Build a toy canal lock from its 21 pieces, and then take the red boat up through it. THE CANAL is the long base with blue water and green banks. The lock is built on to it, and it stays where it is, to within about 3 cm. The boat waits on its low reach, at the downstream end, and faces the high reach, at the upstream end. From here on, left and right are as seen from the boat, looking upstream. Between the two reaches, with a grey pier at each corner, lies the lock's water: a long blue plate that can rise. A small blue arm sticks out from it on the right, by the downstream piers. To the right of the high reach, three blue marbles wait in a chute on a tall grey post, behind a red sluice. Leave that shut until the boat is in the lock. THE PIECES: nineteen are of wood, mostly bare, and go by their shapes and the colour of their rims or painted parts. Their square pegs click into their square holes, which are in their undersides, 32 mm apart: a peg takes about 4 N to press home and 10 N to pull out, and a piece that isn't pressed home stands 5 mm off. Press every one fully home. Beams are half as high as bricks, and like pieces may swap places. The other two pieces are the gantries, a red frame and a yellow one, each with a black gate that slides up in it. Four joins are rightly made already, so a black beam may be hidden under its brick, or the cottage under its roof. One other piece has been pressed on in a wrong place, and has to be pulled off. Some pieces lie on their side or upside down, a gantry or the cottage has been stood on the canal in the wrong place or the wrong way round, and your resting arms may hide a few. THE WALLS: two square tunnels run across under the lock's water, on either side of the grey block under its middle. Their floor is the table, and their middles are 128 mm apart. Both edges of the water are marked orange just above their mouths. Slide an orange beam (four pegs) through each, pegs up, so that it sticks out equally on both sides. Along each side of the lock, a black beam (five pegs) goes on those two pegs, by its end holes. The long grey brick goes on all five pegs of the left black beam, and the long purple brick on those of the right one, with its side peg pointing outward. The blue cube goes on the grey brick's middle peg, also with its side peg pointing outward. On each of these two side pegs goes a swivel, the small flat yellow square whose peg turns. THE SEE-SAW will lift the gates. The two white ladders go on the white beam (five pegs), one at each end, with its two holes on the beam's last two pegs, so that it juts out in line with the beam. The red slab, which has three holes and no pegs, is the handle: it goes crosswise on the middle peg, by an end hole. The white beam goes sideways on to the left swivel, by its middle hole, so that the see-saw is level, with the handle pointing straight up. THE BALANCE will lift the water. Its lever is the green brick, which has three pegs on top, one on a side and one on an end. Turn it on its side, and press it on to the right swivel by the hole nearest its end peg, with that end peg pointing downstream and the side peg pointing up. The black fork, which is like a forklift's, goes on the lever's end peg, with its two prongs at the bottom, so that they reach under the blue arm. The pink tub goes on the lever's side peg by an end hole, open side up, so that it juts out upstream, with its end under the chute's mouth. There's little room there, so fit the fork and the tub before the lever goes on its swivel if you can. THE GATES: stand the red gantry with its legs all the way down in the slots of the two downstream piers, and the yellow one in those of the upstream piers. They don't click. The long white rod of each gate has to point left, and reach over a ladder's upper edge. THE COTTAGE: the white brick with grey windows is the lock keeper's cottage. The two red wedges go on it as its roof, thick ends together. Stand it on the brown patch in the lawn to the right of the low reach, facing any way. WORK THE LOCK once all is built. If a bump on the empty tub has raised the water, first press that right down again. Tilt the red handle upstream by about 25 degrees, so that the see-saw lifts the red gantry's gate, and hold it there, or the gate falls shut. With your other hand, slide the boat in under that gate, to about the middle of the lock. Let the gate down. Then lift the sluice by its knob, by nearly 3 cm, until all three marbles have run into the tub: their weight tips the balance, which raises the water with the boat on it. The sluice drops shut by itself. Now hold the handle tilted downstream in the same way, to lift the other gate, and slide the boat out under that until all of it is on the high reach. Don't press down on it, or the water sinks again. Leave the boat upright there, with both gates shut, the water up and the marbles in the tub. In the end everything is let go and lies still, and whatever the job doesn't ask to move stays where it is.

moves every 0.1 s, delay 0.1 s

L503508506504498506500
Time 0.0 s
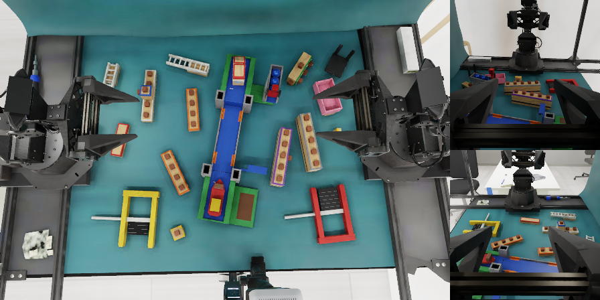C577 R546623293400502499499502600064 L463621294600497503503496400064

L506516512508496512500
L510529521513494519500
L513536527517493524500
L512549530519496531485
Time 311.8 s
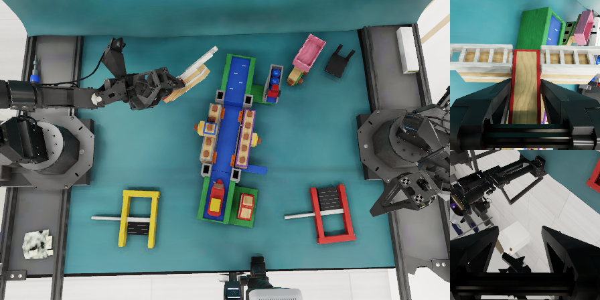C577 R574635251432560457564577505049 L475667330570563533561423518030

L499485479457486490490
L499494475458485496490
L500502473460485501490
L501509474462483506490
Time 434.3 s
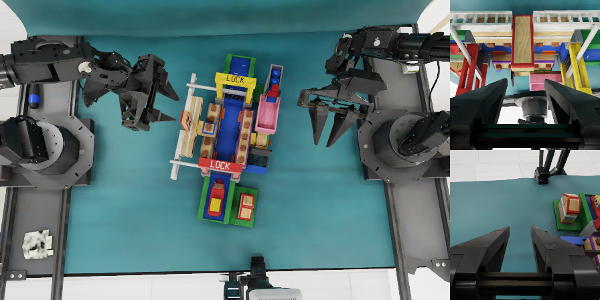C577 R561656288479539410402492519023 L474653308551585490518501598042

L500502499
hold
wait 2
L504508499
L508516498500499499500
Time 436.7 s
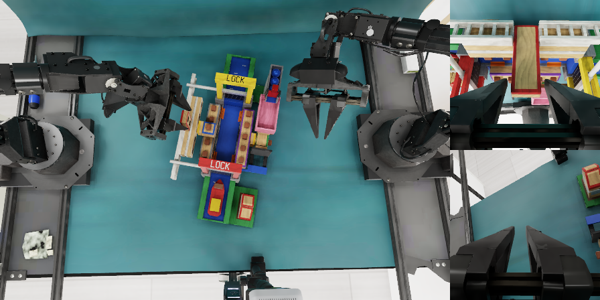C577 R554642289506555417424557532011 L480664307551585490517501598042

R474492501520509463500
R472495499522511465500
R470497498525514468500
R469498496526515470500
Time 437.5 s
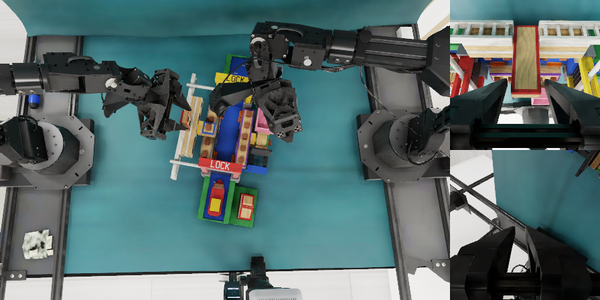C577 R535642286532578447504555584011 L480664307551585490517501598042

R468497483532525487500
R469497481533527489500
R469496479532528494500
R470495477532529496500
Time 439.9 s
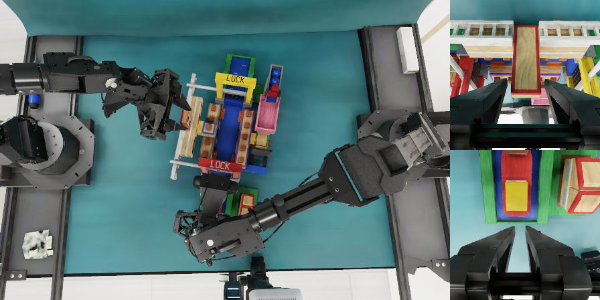C577 R496682247506598518598497481010 L480664307551585490517501598042

R496488500500500504500
R497487501500500503500
R498489500
R499492500
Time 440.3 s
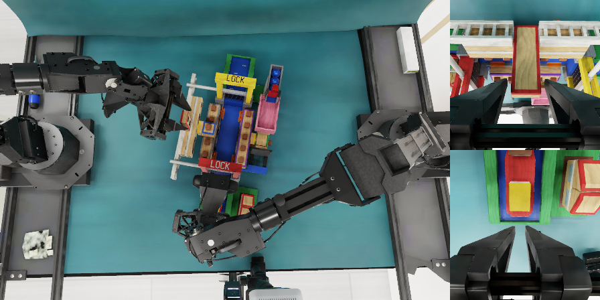C577 R495679247504598518598500481010 L480664307551585490517501598042

R499496500
R499497500
hold
R499498499
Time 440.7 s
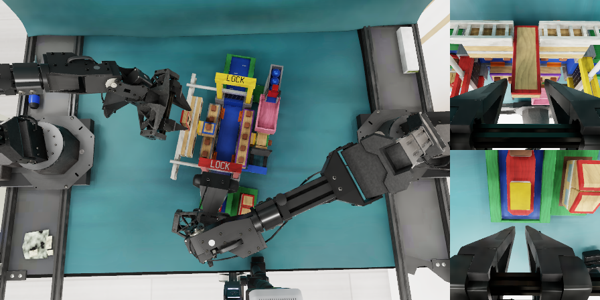C577 R495679247503598518598500481010 L480664307551585490517501598042

R499498499
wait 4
R500505500 L501499504
R500510501 L501500509
R501515502 L502500513
R502519504 L504499517
R502517504 L505499518
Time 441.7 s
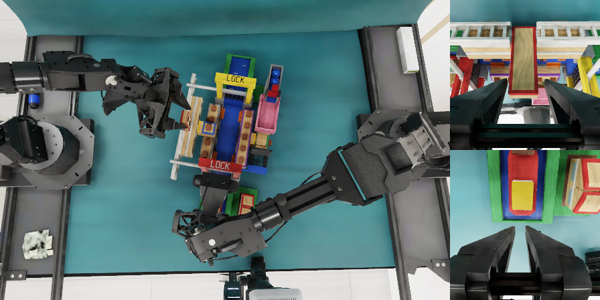C577 R494681247502598517598501481010 L480664309551585489519501598042

R503516504 L505500518
R503512503 L504500518
R502509503 L505499519
R503507503 L504500514
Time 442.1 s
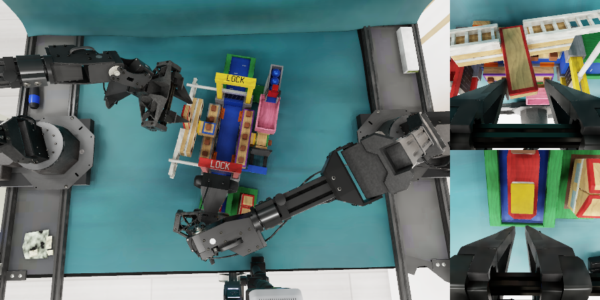C577 R494683247501599517598502482010 L481664312551585489519501598042

R503507503 L503500511
R503507503 L503499508
R503507503 L502500508
R502506503 L502500508
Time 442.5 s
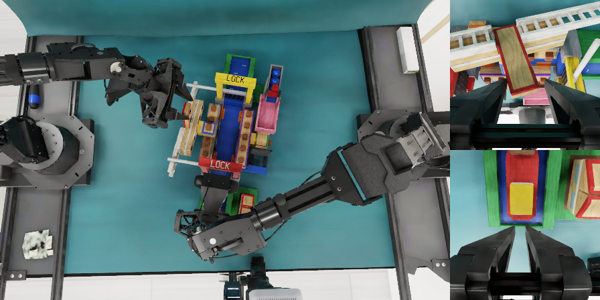C577 R495684247502598517598501482010 L481664313551585489519502598042

R501504503 L502499508
R500503502 L502499506
R500503502 L501499504
R501502500
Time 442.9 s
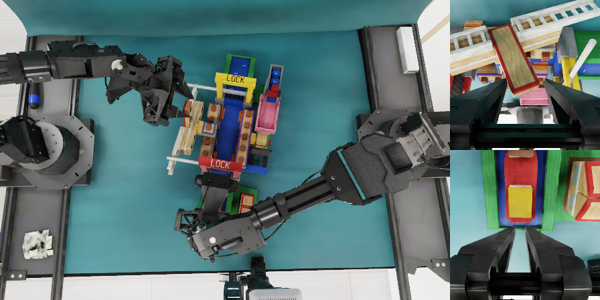C577 R495685248503598518598501481010 L481664315551585489518502598042

R500503500
R500503500
hold
hold
R500502499
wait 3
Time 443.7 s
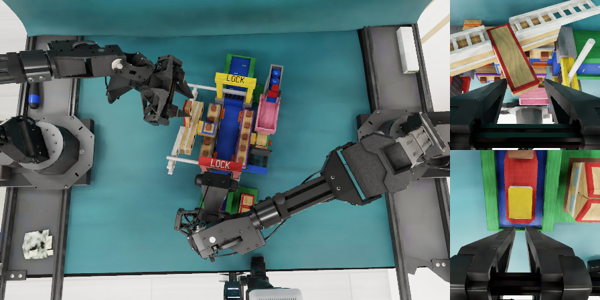C577 R495685248503598518598500481010 L481664315551585490518502598042

hold
hold
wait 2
R501499506
R503499512
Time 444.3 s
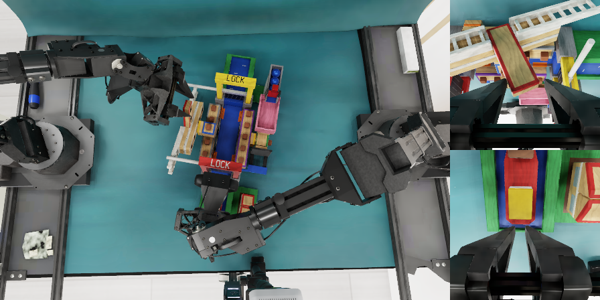C577 R495686248504598518598500481010 L481664315551585490518501598042

R504499519
R503493523500501501500
R503493527504501500500
R504493527507500500500
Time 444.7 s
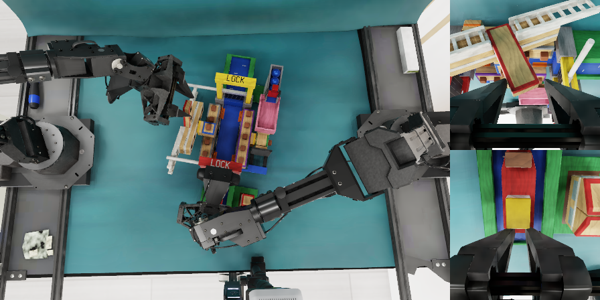C577 R496687255504598520598500480010 L481664315551585490518501598042

R505493527509500499500
R505493526508500499500
R505494527513500498500
R505494527517500497500
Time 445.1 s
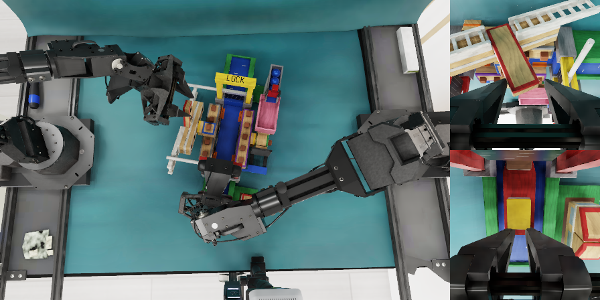C577 R497686263505594533598501481010 L481664315551585490518501598042

R505494525520500496500
R505497520521500496500
R505499518521499496500
R505498516521499496500
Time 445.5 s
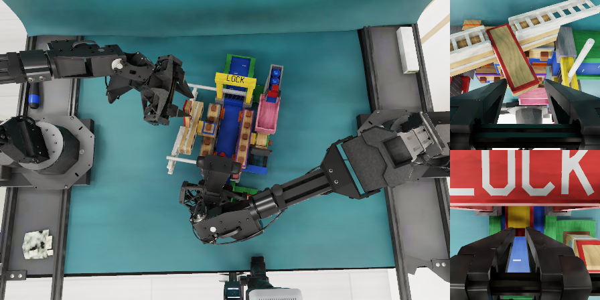C577 R499685271510585552598501480010 L481664315551585490518501598042

R504499514515499497500
R503499513509499499500
R502499508504500500500
R503500504
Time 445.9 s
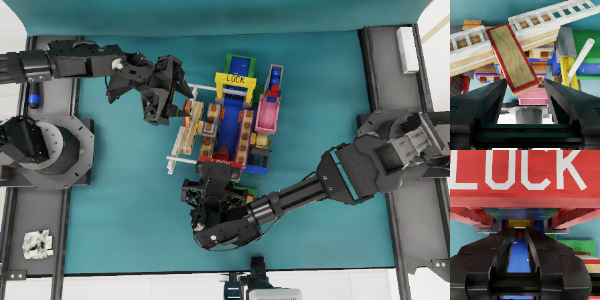C577 R499685274511578562598502481010 L481664315551585490518501598042

R503499502
R503499502
R503499501
R502498501
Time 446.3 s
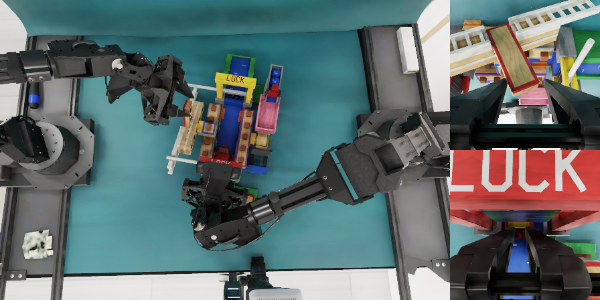C577 R500686275511577563598501481010 L481664315551585490518501598043

R501497501
R501498500
R500498500
R500497500
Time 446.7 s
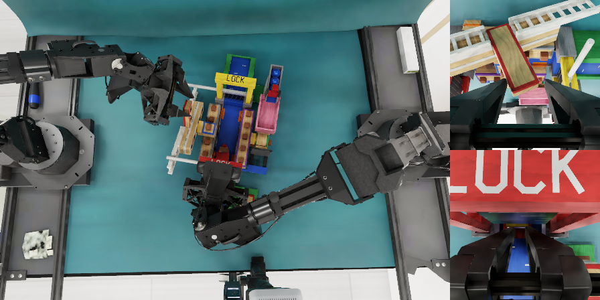C577 R500686275512577563598501481010 L481664315551585490518501598043

R499497500
R499497500
R499497499
R499497499
R499498499
R499498500
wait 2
R498497493
R497492487
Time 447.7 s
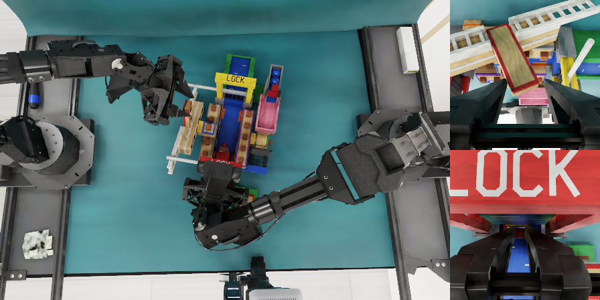C577 R500684275511577563598502480010 L481664315551585490518501598043

R497487482
R498486479
R500496484501498497500
R501506492501498496500
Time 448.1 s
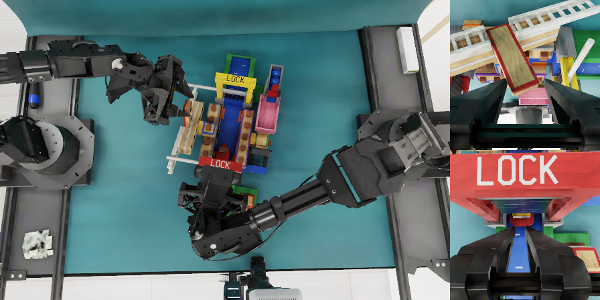C577 R498676270510577562598504480010 L481664315551585490518501598043

R501511497501499497500
R501512499
R501511499
R501512499501499497500
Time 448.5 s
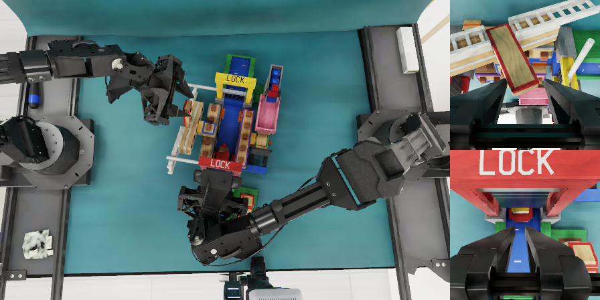C577 R499677269510577563598503480010 L481664315551585490518501598043

R501509499
R501505499
R500502499
hold
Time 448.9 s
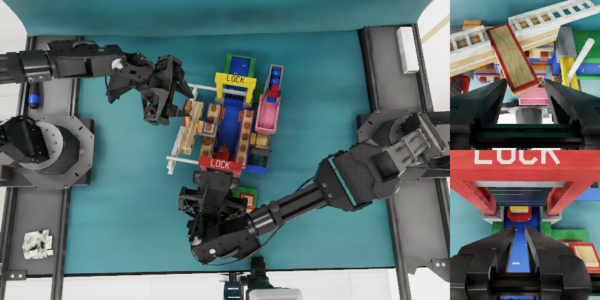C577 R499679269512577563598501481010 L481664315551585490518501598043

hold
hold
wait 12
R501488500497501502500
R502476501494502503500
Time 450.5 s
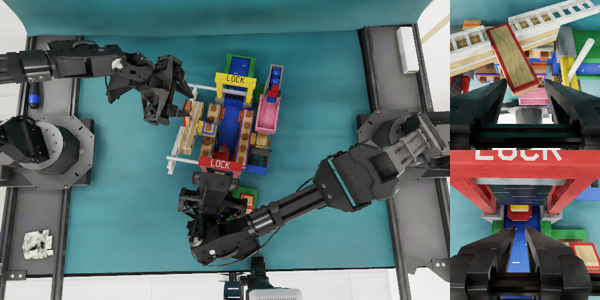C577 R499679269512577563598501481010 L481664315551585490518501598043

R505456500491502506500
R508441499489502508500
R511434504488502509490
R514434508488502509490
